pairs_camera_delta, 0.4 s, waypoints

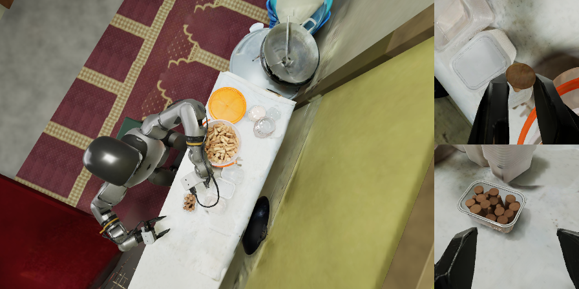R -236 364 878, 81 -25 53, 30 95 0, 57. L -50 141 797, -2 37 93, -49 -81 31, 16. Camera 1035, 0 -4 -100

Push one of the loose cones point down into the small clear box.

R: position x=+9 y=-3 z=+5 rotation rx=-0.1 ry=+1.0 rz=-3.6 grip=-5 | L: position x=-9 y=+18 z=+10 rotation rx=-3.4 ry=-3.7 rz=-6.3 grip=-7
